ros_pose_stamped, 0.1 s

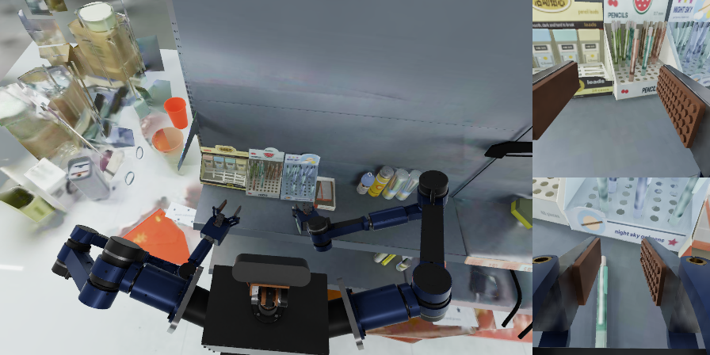R 443 -119 64, 75 17 -64, 23 -97 2, 31. L 386 169 136, 92 -33 -21, -34 -94 0, 58. Camera -187 9 1272, 54 2 -84, 8 -100 2
right_pose: {position: {x: 0.4427, y: -0.1189, z: 0.0642}, orientation: {x: -0.899, y: -0.109, z: -0.422, w: 0.043}}
right_gripper: {position: 0.0311}
left_pose: {position: {x: 0.3860, y: 0.1694, z: 0.1358}, orientation: {x: 0.765, y: -0.135, z: 0.620, w: 0.110}}
left_gripper: {position: 0.0582}

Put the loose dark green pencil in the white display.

right_pose: {position: {x: 0.4393, y: -0.1164, z: 0.0735}, orientation: {x: -0.930, y: -0.119, z: -0.345, w: 0.035}}
right_gripper: {position: 0.0412}
left_pose: {position: {x: 0.3861, y: 0.1692, z: 0.1355}, orientation: {x: 0.765, y: -0.134, z: 0.620, w: 0.110}}
left_gripper: {position: 0.0597}
